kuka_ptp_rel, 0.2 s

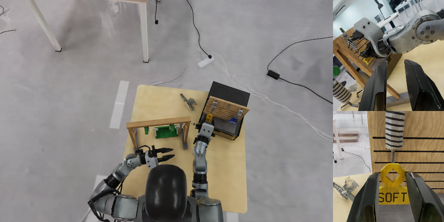R joints -32 5 -5 -9 -5 26 -17, 406 -173 156, 96 -28 -4, -28 -96 0, 27. L joints -17 48 -22 -28 -18 -12 -35, 221 -5 186, 26 -97 1, -82 -23 -53, 19. Camera 9 22 1073, 42 1 -91, 7 -100 2

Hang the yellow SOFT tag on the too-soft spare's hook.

R: PTP_REL {A1 -1.45, A2 -0.59, A3 -0.58, A4 1.59, A5 0.03, A6 -0.27, A7 0.25}
R: GRIP(0.0)
L: GRIP(19.3)
